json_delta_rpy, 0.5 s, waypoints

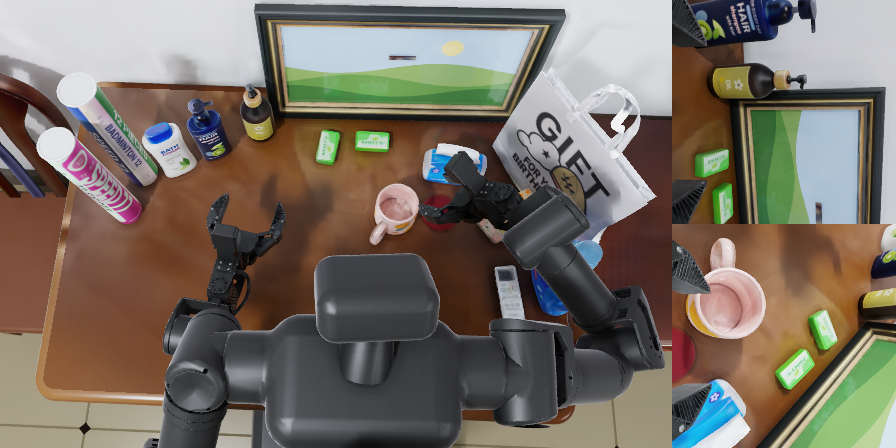R 401 -158 164, 39 47 -79, 80 -59 4, 83. L 368 224 185, 95 -15 -27, -15 -99 3, 108. Camera -47 36 1352, 29 1 -96, 4 -100 0

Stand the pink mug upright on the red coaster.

{"right": {"position": {"x": 25.5, "y": 31.1, "z": -4.6}, "rotation": {"roll": -12.4, "pitch": 11.6, "yaw": 19.5}, "grip": 0.43}}
